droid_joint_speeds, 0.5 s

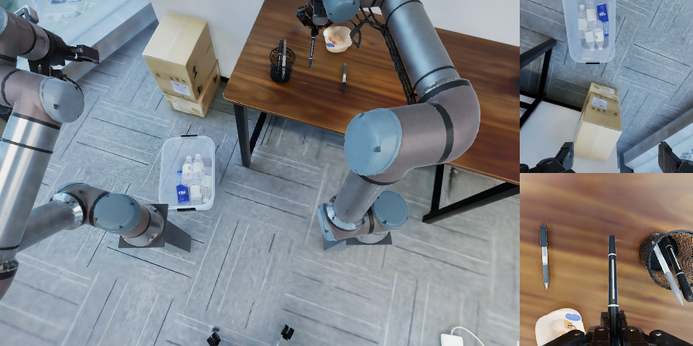R joints 98 -81 82 -101 -94 16, 580 -207 177, 19 -5 -98, 14 99 -2, 11. L joints 72 -126 111 -103 -81 -16, 378 472 267, 49 0 -87, -1 100 -1, 87. Camera -201 -16 909, 35 0 -94, -1 -100 0

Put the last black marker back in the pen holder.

[0.26, -0.04, 0.23, -0.67, -0.34, 0.12, 1.00, 0.00, 0.00, 0.00, 0.00, 0.00, 0.00, 0.00]
